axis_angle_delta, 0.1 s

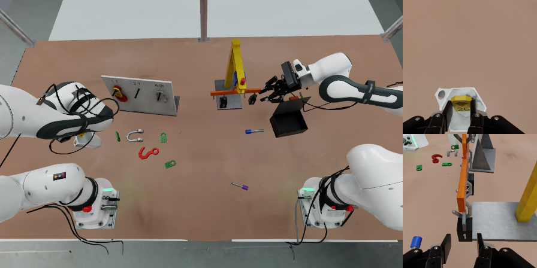R 448 -276 142, -7 79 -61, 100 8 -1, 41. L 259 590 165, 21 36 -91, 83 -56 -3, 28. Camera -53 19 935, 36 1 -93, -1 -100 -1

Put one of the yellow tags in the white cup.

right position: 0.0 0.0 0.0; rotation: -0.57 -0.38 0.73 0.1; gripper: 4.1
left position: -0.3 -0.1 -2.0; rotation: 0.28 0.96 0.08 0.3; gripper: 0.0
